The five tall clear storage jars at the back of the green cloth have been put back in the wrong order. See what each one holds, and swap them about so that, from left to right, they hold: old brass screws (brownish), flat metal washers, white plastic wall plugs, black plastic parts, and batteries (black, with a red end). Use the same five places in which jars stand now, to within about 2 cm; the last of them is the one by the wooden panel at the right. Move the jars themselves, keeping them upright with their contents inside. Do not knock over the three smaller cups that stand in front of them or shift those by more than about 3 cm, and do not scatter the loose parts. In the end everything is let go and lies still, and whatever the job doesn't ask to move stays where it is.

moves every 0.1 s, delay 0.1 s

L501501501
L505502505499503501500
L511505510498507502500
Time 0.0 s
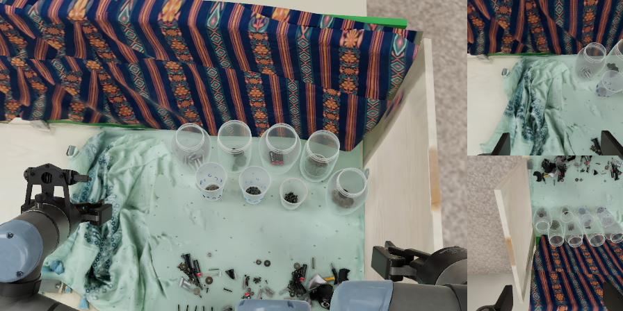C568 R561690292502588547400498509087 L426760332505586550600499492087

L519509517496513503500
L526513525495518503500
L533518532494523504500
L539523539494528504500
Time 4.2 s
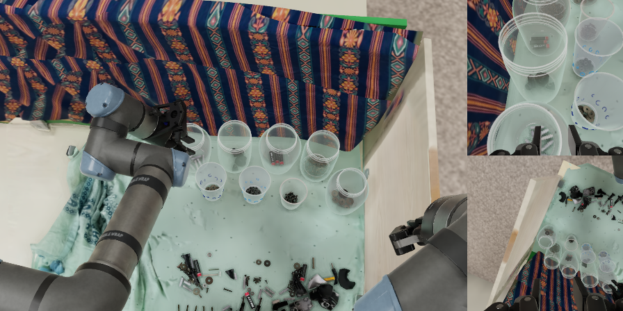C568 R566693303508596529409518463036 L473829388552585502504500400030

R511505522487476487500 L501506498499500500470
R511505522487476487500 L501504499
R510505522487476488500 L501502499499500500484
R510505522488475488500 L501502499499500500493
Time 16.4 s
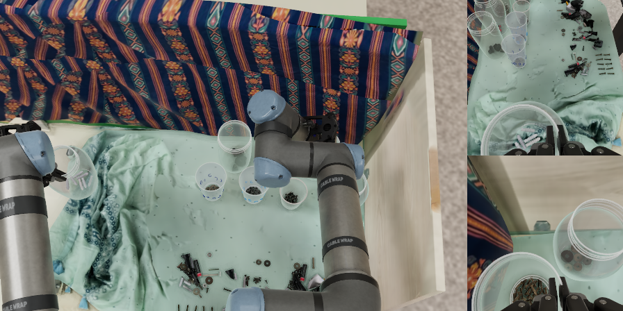C568 R557830379552585495491500400007 L411778350552585496492500400007

R500478500500500500493
R500474501
R500473501
R500472500
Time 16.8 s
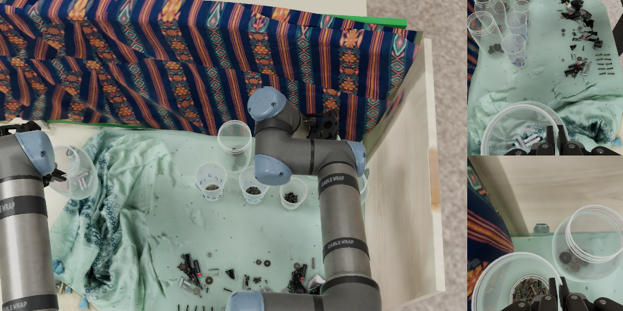C568 R557825379552585495491499400007 L411778350552585496492500400007

R500472500
R500472500
R500472500
R500472500
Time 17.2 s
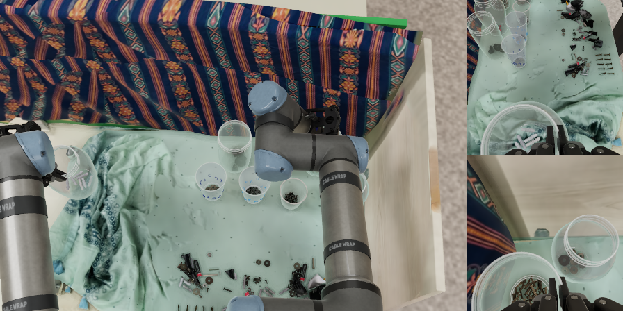C568 R557819379552585495491499400007 L411778350552585496492500400007

R500472500
R500472500
R500472500
R500472500
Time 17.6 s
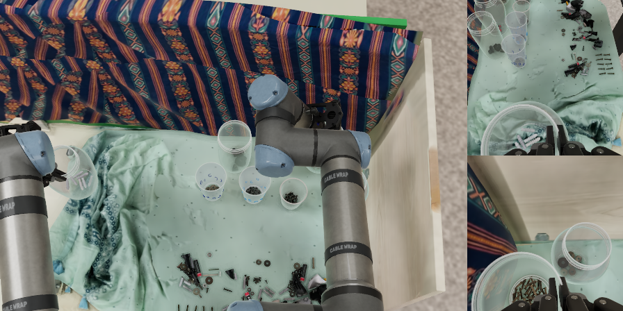C568 R557813379552585495491499400007 L411778350552585496492500400007

R500472500
R500472500
R500472500
R500472500
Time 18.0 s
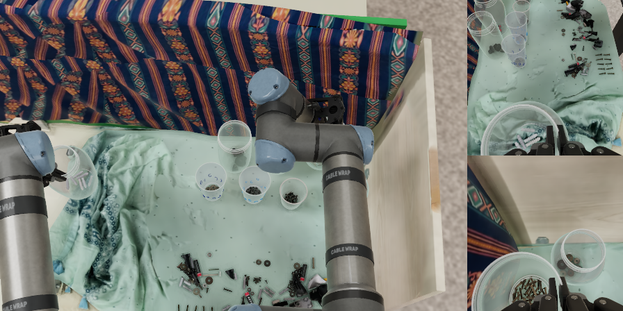C568 R557807379552585495491499400007 L411778350552585496492500400007

R500472500
R500472500
R500472500
R500472500
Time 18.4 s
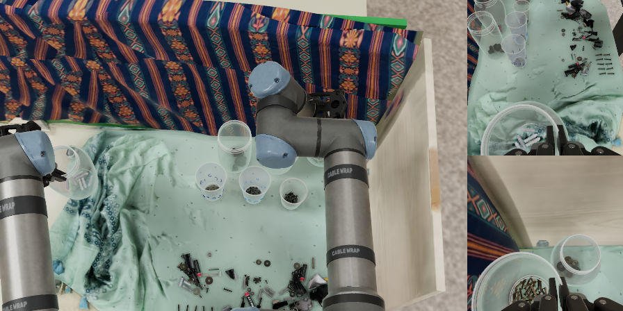C568 R557801379552585495491499400007 L411778350552585496492500400007

R500472500
R500472500
R500472500
R500472500
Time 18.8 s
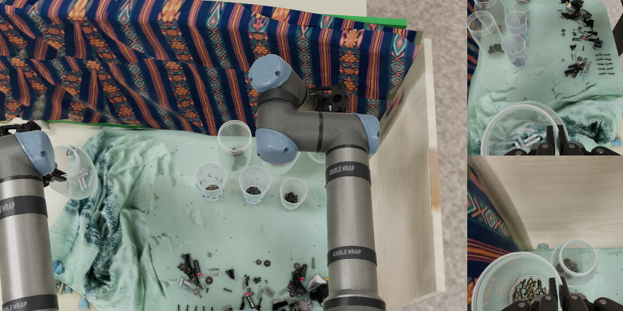C568 R557795380552585495491499400007 L411778350552585496492500400007

R500472500
R500472499
R500472499
R500472499
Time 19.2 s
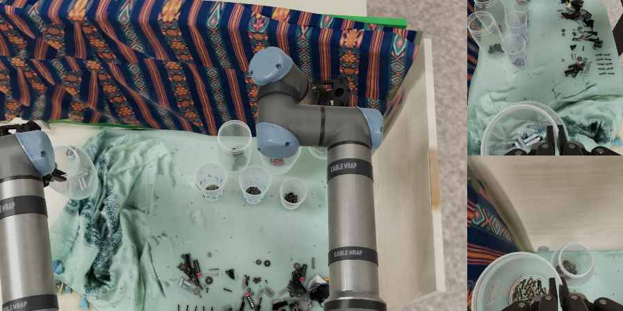C568 R557789380552585495491499400007 L411778350552585496492500400007

R500478500
R500484500
R500490500
R500493500
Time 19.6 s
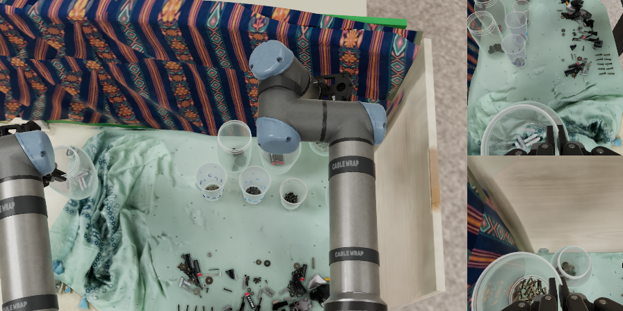C568 R557785380552585495491499400007 L411778350552585496492500400007

R500496499
R500497499
R500498499
hold
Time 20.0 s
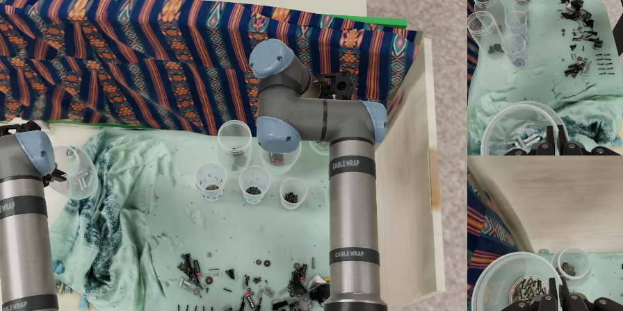C568 R557784379552585495491500400007 L411778350552585496492500400007

hold
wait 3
R484501507500497500493
R442500523500489500493
R382500539500479500493
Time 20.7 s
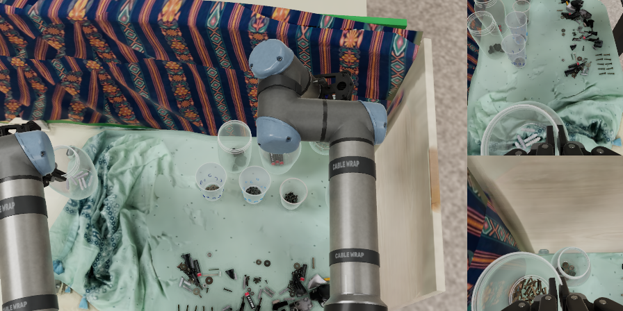C568 R555783380552585496493500400007 L411778350552585496492500400007

R390500536499480500493
R342501538499473500493
R375501526499479500493
R340503520500474500493
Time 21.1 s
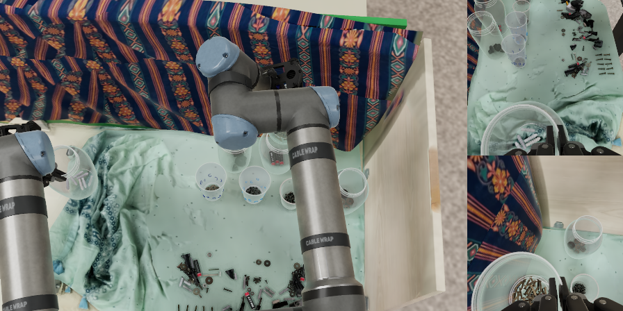C568 R524783388552585506512500401006 L411778350552585496492500400007

R377503511500480500493
R360505504500478500493
R396504500500484500493
R407504496500486500493
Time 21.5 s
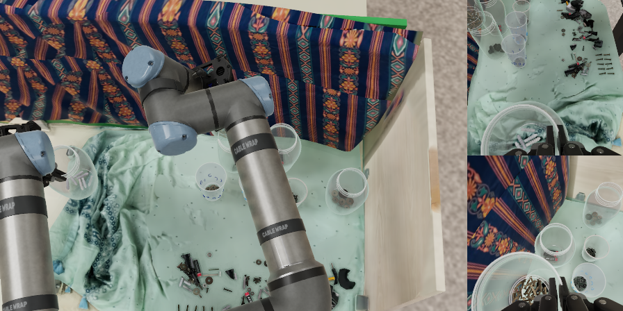C568 R492784390550585515529500404006 L411778350552585496492500400007

R437503496500490500493
R460503497500494500493
R477502498500497500493
R489502499
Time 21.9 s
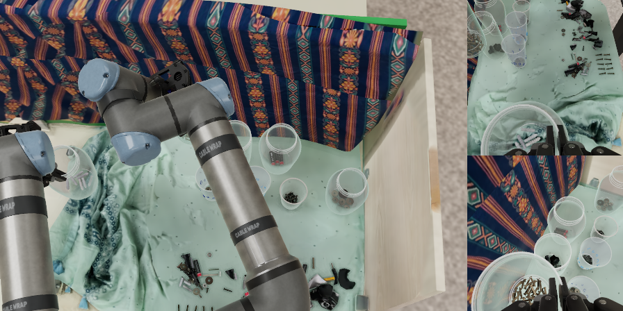C568 R478784388549585519537500407006 L411778350552585496492500400007

R494502500
R497502500
R499501500
hold
